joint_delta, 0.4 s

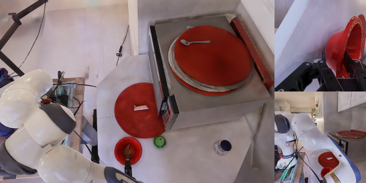R joints -53 49 4 -96 29 98 -63, 407 -268 30, -3 81 -58, 3 58 81, 35. Camera 459 -368 1028, 3 46 -89, 100 -8 -1

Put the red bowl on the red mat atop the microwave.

R496494507481515521481501
